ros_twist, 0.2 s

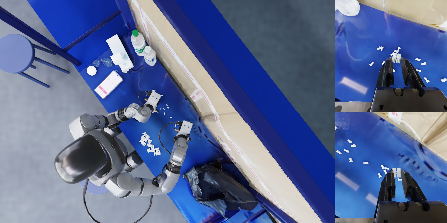R 345 -125 36, 44 31 -84, 57 -82 0, 16. L 316 87 36, 58 26 -77, 39 -92 -1, 17. Camera 294 -46 1003, 3 4 -100, 81 -59 0

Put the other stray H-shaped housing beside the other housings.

right_twist: {linear: {x: 0.002, y: 0.001, z: 0.001}, angular: {x: 0.00, y: 0.00, z: 0.00}}
right_gripper: {position: 0.007}
left_twist: {linear: {x: -0.001, y: 0.003, z: -0.002}, angular: {x: 0.02, y: 0.01, z: -0.01}}
left_gripper: {position: 0.006}
